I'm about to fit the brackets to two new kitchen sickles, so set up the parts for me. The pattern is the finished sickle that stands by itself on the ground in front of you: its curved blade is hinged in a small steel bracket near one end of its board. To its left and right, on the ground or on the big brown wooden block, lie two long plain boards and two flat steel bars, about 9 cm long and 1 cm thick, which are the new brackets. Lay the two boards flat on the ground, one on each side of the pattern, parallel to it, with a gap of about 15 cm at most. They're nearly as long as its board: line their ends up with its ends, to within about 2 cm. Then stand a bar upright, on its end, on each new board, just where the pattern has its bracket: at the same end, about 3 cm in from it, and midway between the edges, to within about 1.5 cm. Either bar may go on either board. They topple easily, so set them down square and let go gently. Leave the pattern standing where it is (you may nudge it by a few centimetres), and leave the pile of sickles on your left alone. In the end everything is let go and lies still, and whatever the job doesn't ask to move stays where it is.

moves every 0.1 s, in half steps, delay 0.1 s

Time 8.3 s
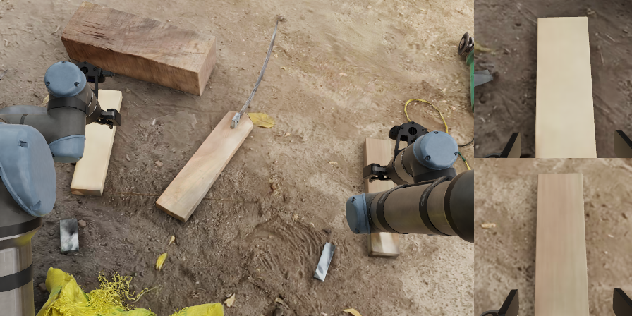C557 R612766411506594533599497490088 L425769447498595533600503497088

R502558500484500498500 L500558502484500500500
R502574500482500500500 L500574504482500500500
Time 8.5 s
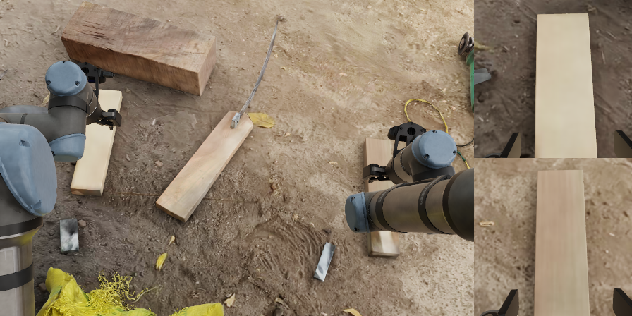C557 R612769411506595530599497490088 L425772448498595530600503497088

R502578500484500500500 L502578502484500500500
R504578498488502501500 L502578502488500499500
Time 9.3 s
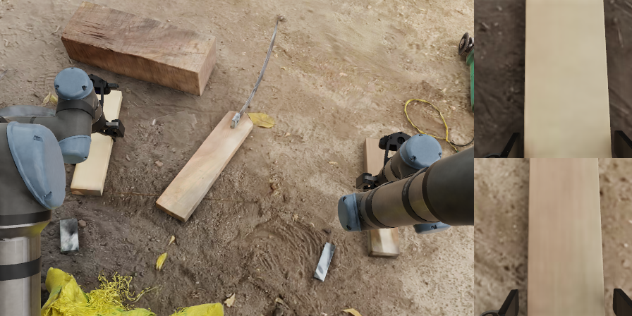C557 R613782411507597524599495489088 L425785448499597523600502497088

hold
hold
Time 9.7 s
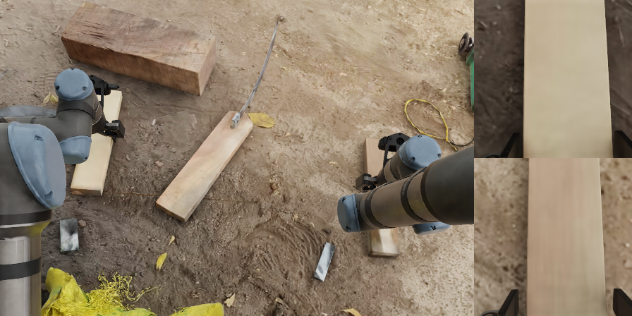C557 R613783411507597523599495489088 L425785448499597523600502497088

R500498500500500500460 L500498500500500500460
hold
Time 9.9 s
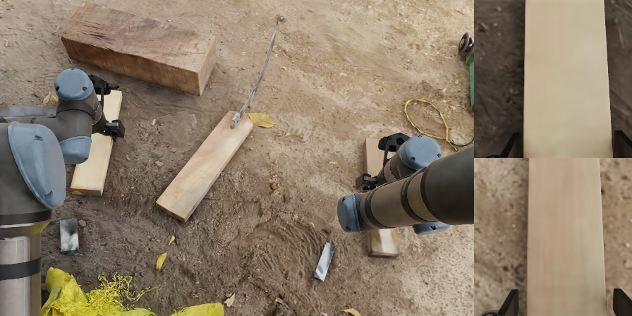C557 R613783411507597523599495489079 L425785448499597523600502497076

R500498500500500500460 L500500498500500500460
R500498500500500500460 L500500498500500500460
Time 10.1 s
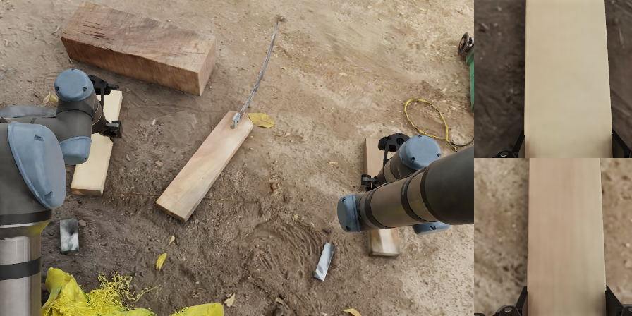C557 R613783411507597523599495489068 L425785448499597523600502497075

R500498500500500500460 L500500498500500500460
R500498500500500500460 L500500498500500500460
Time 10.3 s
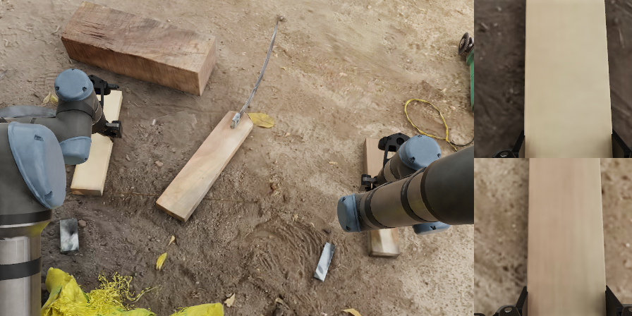C557 R613783411507597523599495489068 L425785448499597524600502497075

hold
hold
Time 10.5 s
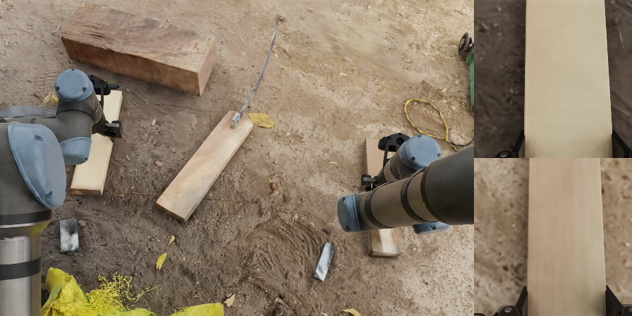C557 R613782411507597523599495489068 L425785448499597524600502497075

R500494500 L500498498
R500492500 L500496498
R498476500 L500486498
R496460500 L502474498
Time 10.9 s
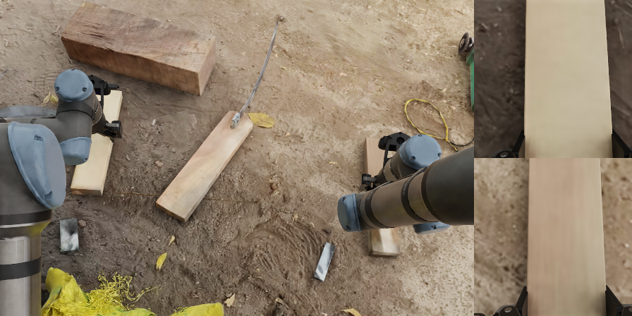C557 R613782411507597523599495489068 L425785448499597524600502497075

R474446501500504502490 L508458499498504500490
R454436501500508502490 L516440502500506500490
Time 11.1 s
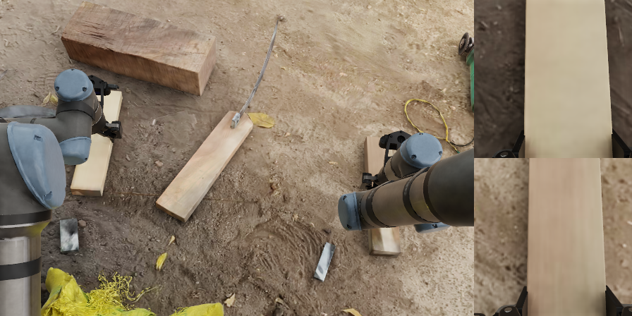C557 R612779411507597524599495489068 L425785448499597523600502497075

R413448502502514502490 L540436502502514500490
R377462502502520500490 L562436501502520500490
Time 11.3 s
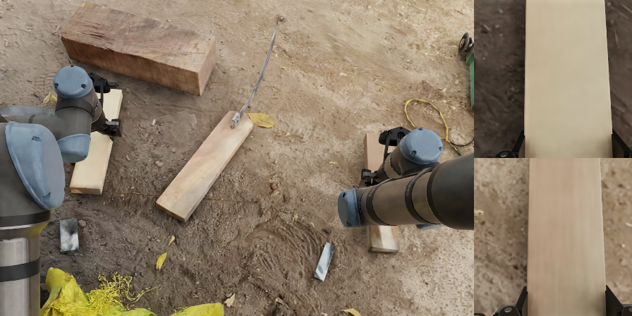C557 R609775411507597523599496487068 L426781448499597523600502496075

R345480503502526500490 L595450500502530498490
R321496502502528500490 L619464499502536498490
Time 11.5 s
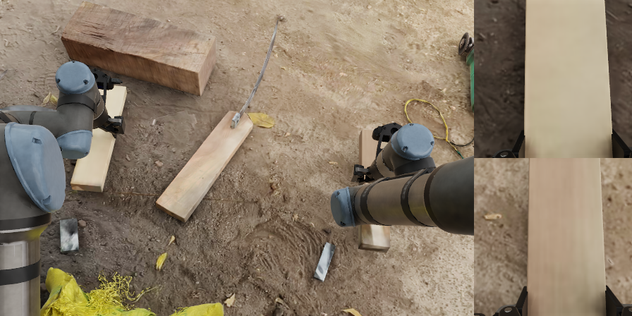C557 R601773412508597524598496483068 L430778447500597523600502491075

R307504503504532500490 L641478500504542498490
R300510506504532502490 L653486501504546498490
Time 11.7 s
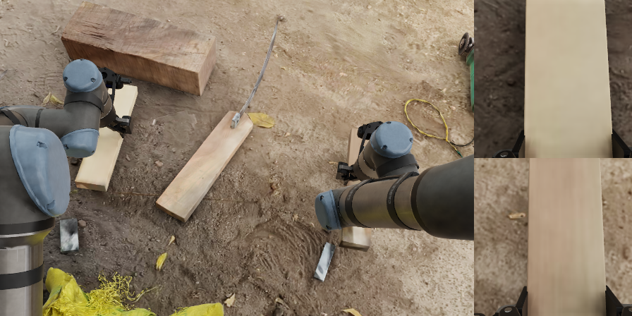C557 R590773412509597523597496477068 L438777447502597523599502483075

R296514506504534502490 L661494500504550498490
R294518503504534502490 L663502498504550498490
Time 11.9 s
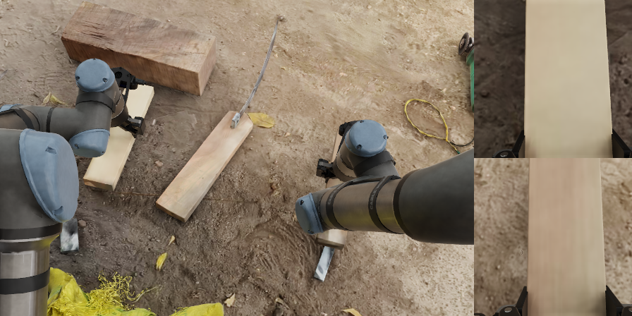C557 R578773412510597524595497470068 L447776447505597524597502474075

R296520504504534500490 L655512501502548498490
R296520504504534500490 L646518506502544498490
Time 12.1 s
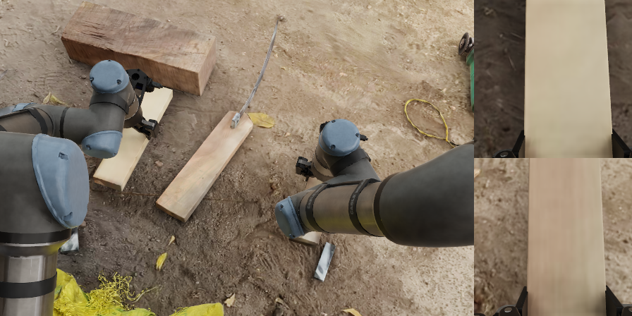C557 R566774413512596524593498463068 L457776447508597524593501464075

R317528502504530500490 L619526513502536498490
R335536502502526500490 L597532519502528498490
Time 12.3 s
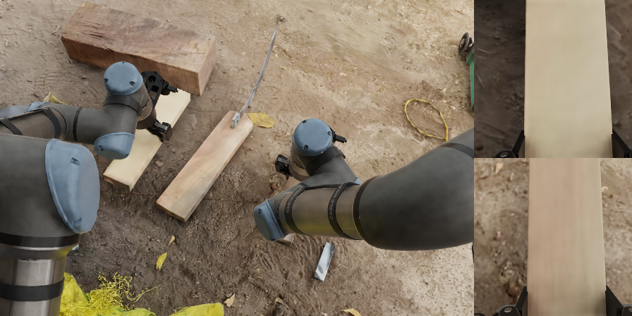C557 R554775413513596524590498457068 L465777448510597523590501456075

R375544500502520500490 L568532520502520500490
R409550500502514500490 L546532521502512500490
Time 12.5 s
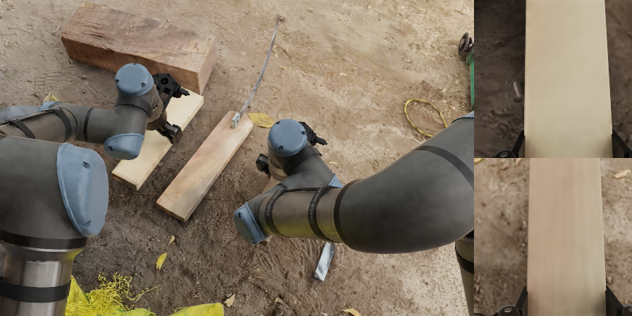C557 R545777413514596523588499452068 L470780449512597523587501451075

R444544500500510500490 L528524517500506500490
R468536500 L517516512
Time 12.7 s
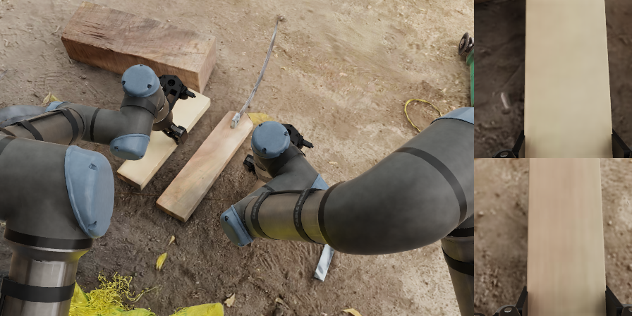C557 R540780413515596523586499450068 L473781450512596523586501449075

R484524500 L509508509
R492516499 L506504505
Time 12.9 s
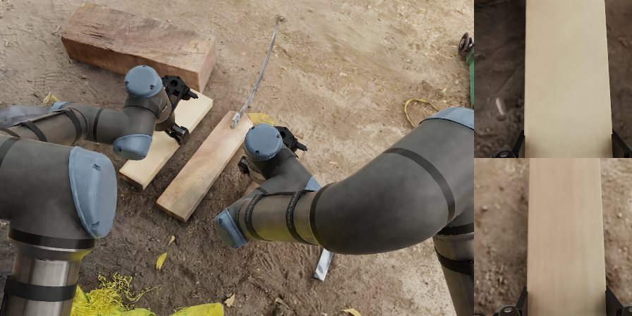C557 R538781413515596523586499449068 L473783450512597523586501449075

R496510500 L504500502
R498506500
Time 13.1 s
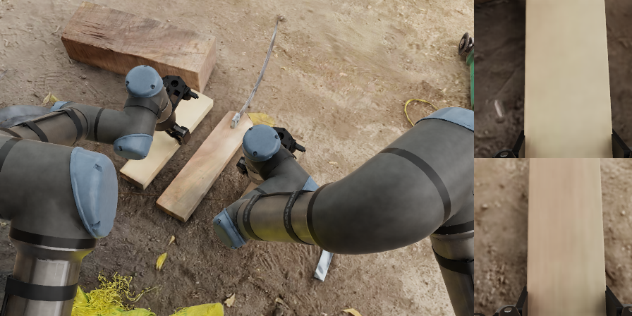C557 R538782413515596523586499448068 L473783451512597523586501449075

R500504500
hold
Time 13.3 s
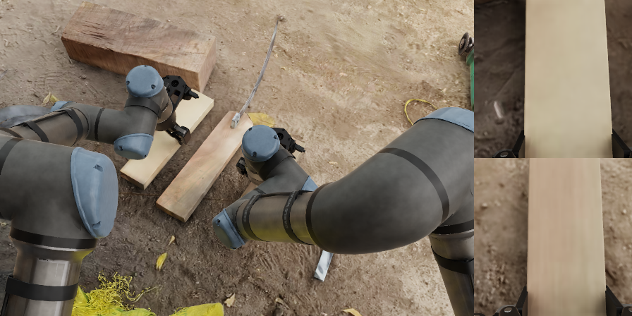C557 R537782413515596523586499448068 L474783451513597523586501449075

hold
hold
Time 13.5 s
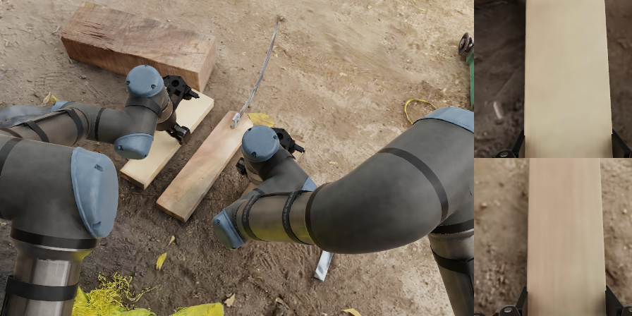C557 R537783413515596523586499448068 L474783451513597523586501449075

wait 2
R502502502 L500502502
R502504504 L502502504
R504506504 L501504506
R503506506 L503506508
R503506506 L503508508502500500490
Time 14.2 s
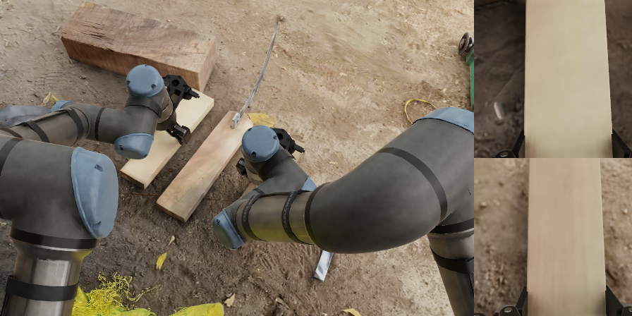C557 R538783413515596523586498448068 L474783451513596523586501449075

R503506506 L503508506
R503504506 L501506506
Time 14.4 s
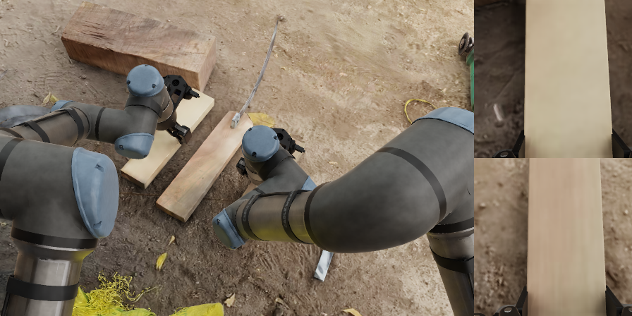C557 R538784414515596523586498448068 L474783452513596523586501449075

R503504506502500500490 L501506506
R503504506 L501506506
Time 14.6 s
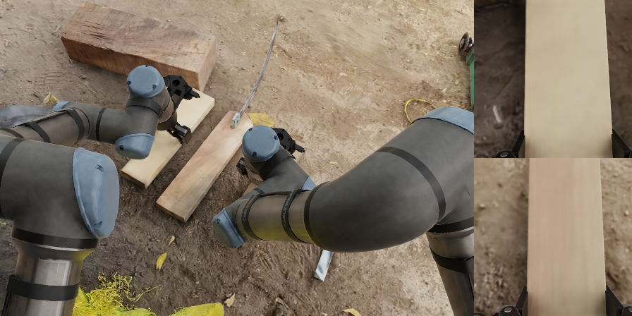C557 R538784414515596523586498448068 L474783452513596524586501449075

R503506506 L501508506
R503506506 L501508506
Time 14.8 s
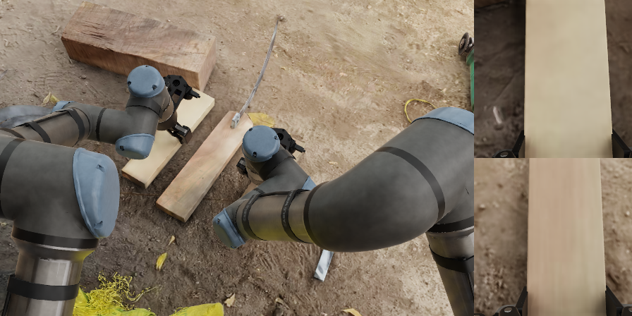C557 R538784414515596523586499449068 L474784452513596524586501449075

R503504506 L501506506
R502504504 L500506504
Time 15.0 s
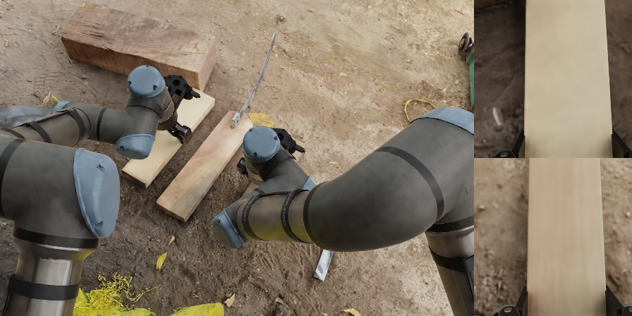C557 R538784414515596523586499449068 L474784453513596524586501449075

R502506504 L500508502
R502506502 L500508500
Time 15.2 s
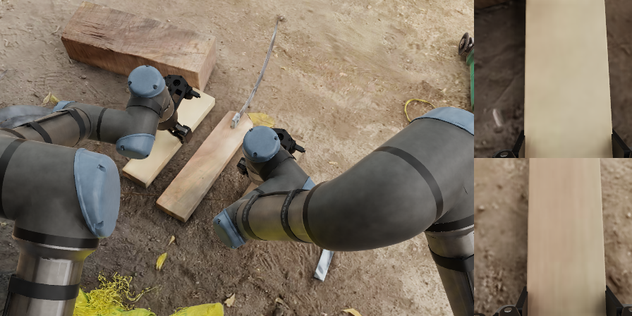C557 R538785415515596523586499449068 L475784453513596524586501449075

R502506502 L500508500
R502504502 L500506502
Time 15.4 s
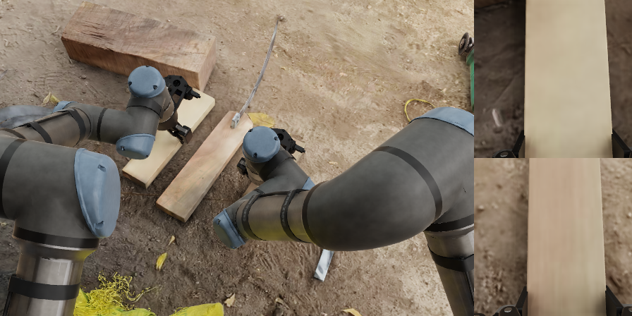C557 R538785415515596523586499449068 L475784453513596524586501449075

R502504502 L500506502
L500504502
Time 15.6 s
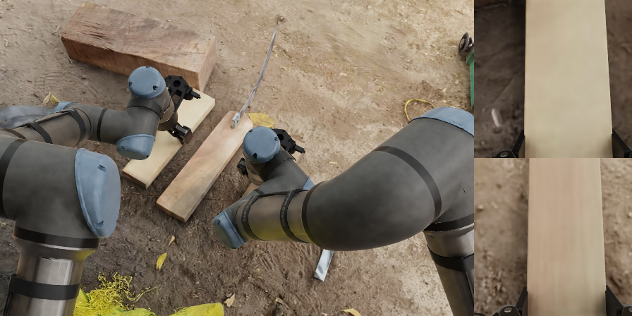C557 R538785415515596523586499449068 L475785453513596524586501449075

hold
hold
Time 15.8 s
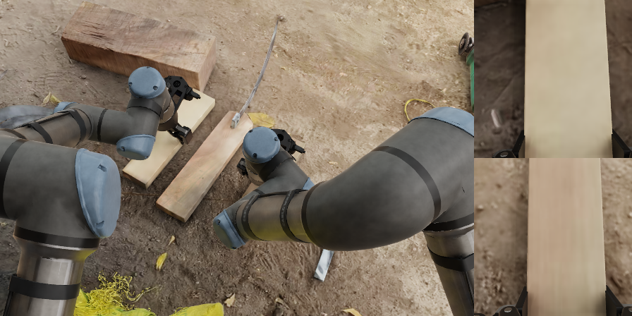C557 R538785415515596524586499449068 L475785453512596524586502449075

hold
R500500500
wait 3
R500498500 L500496500
R500494500 L500494500
R498494498 L498494498
R498492496 L498492496
R496492496 L497492494
R497492494 L497492494
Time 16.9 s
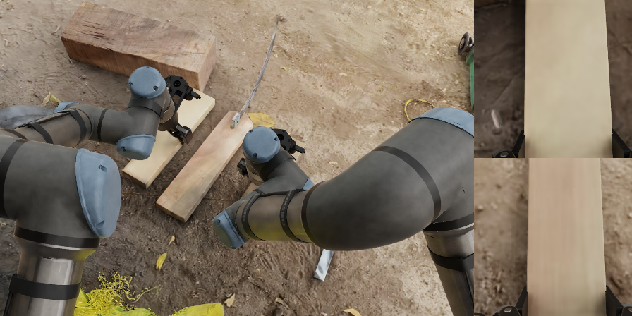C557 R538785415515596523586499448068 L475785453512596524586502449075

R495494493 L497492494
R495496493 L494492495
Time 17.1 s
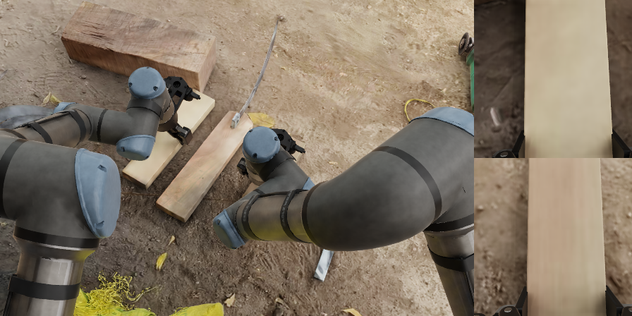C557 R538785414515596523586499448068 L474785452512596523586501449075

R495496493 L494492495
R495496493 L494492495
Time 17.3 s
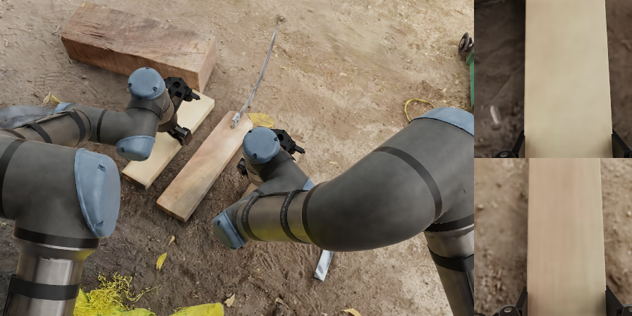C557 R538785414515596523586499448068 L474785452512596523586501449075

R495496493 L494492495
R495498493 L496494498
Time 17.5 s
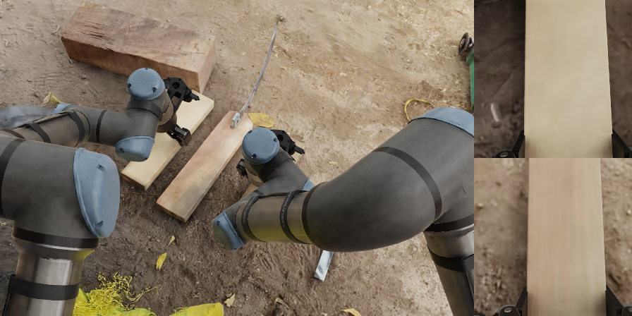C557 R538785414515596523586499448068 L474785451512596523586501449075

R494500495 L496496498
R494500495 L498498498
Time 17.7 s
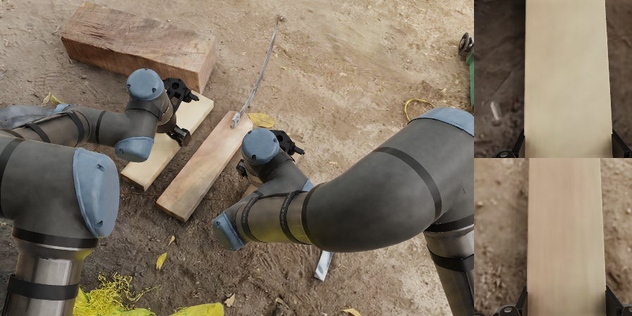C557 R538785413515596523586499448068 L474785451512596523586502449075

R496502498 L498500498
R496504498
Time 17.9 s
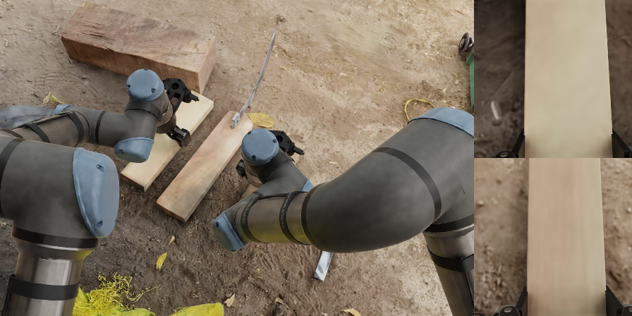C557 R537785413515596523586499448068 L474785451512596524586502449075

R498502498
R498504498
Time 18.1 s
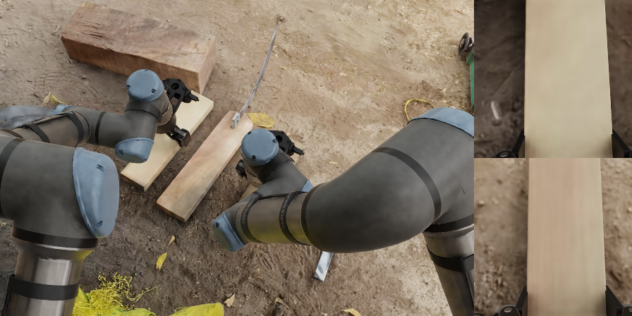C557 R537785413515596524586499448068 L474785451512596524586502449075

hold
hold
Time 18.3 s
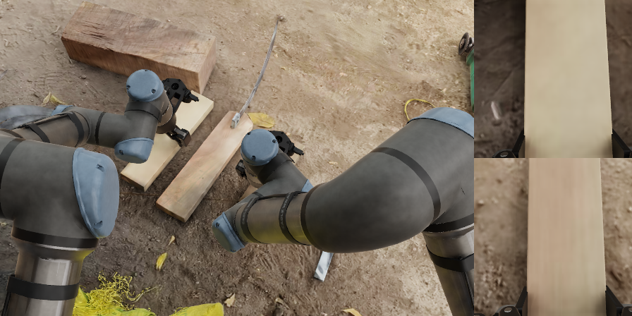C557 R537785413515596524586499448068 L474785451512596524586502449075

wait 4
R498500498500500500520 L498500500500500500514
R498500498500500500520 L498500500500500500513
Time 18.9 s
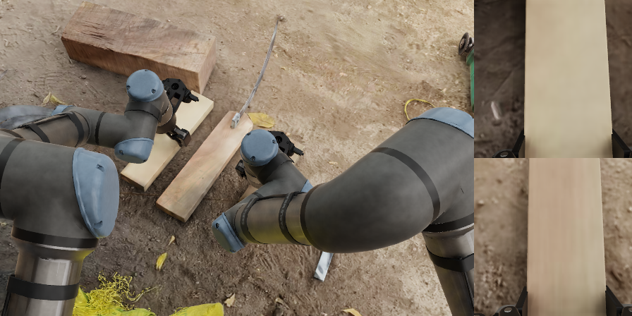C557 R537785413515596524586499448068 L474785451512596524586502449075

R498498498500500500520 L498498500500500500513
R498498498500500500520 L498498500500500500513
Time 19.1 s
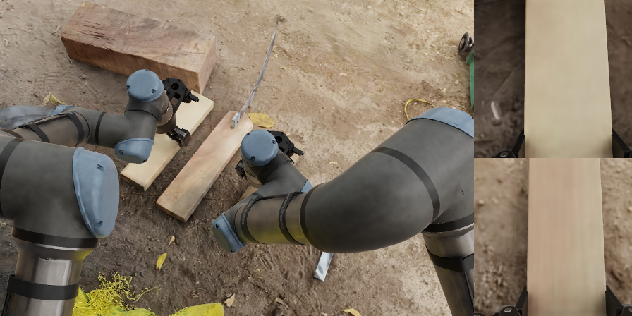C557 R537785413515596524586499448068 L474785451512596524586502449076

R500496498500500500520 L498496500500500500512
R500496498 L498492498
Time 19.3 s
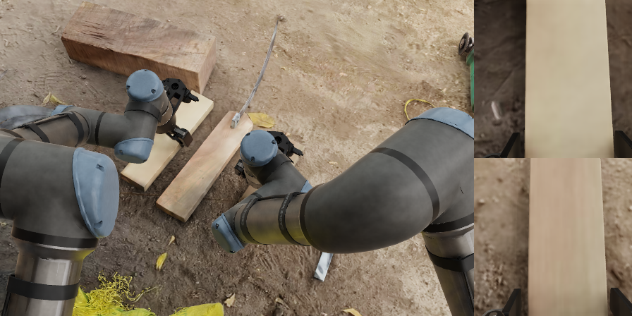C557 R537786413515596524586499448088 L474785451512596524586502449088

R500486498 L498474498
R500474500 L498456498
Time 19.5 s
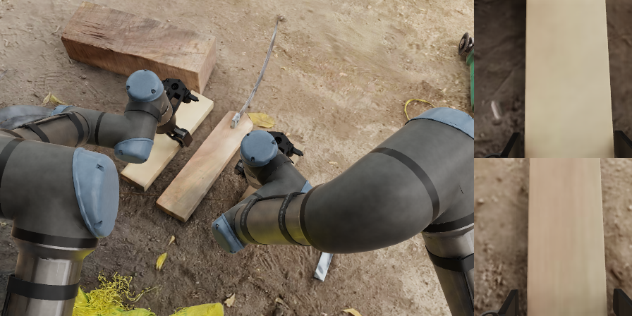C557 R537786413515596524586499448088 L473785451512596524586502449088

R502454498498500502500 L491430489496496502500
R504438496 L484412480492494501500
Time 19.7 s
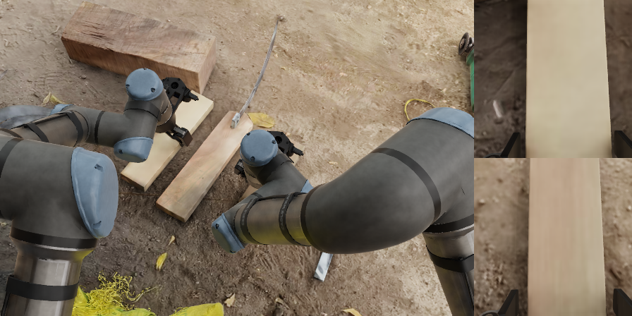C557 R537784413515596524586499448088 L473782451512596524586502449088

R514428483491498505500 L459414451479484506500
R525422473485498506500 L438422423469476507500
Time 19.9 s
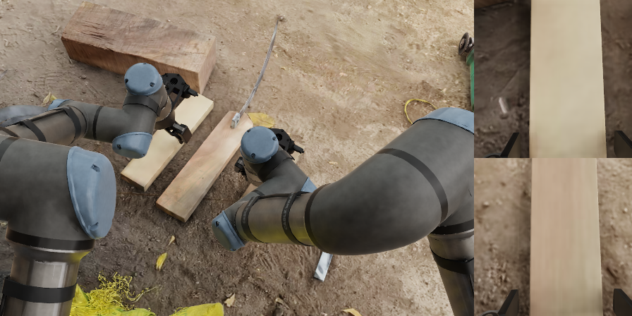C557 R537780413515596523586499448088 L472777449512597522587501450088

R546432449473496511500 L410442387456464511500
R564444429462496516500 L389458361446456514500
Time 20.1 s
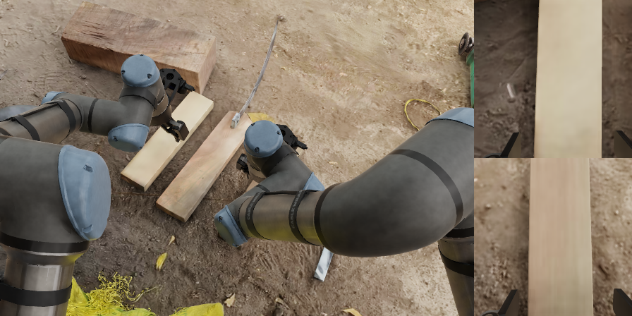C557 R539776411513597520586499449088 L468773444509598516589499455088

R583462407451494523500 L373472339438450515500
R597476388443492526500 L364480328432446517500
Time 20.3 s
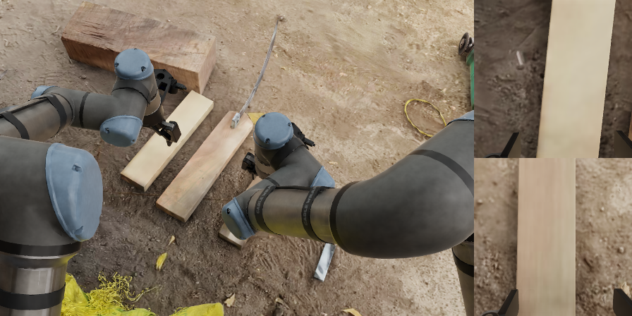C557 R543773406510599512587497450088 L461771436505600505593497464088

R606486375436492529500 L361484322430444518500
R613490368432492533500 L359486317430444518500
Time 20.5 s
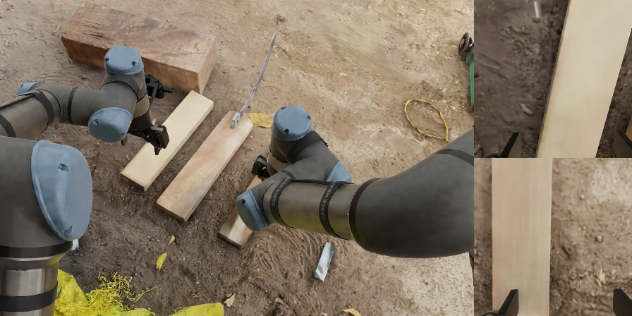C557 R549772399505600500588496452088 L453770425502600491597496475088

R616492364430492532500 L359486315428444518500
R616494364430492534500 L359484315428442518500
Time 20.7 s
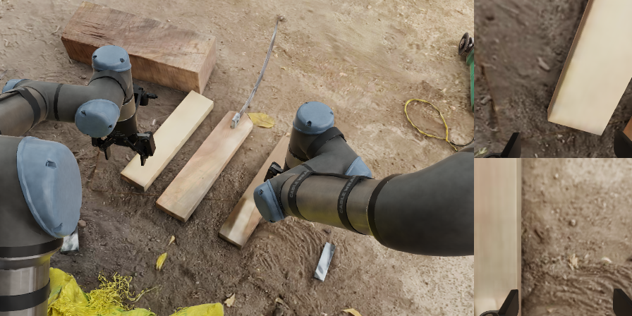C557 R555772391498599485589495454088 L444770415500597476599497487088

R609494371434492533500 L363484320430444518500
R600494380438494529500 L366484326432446519500
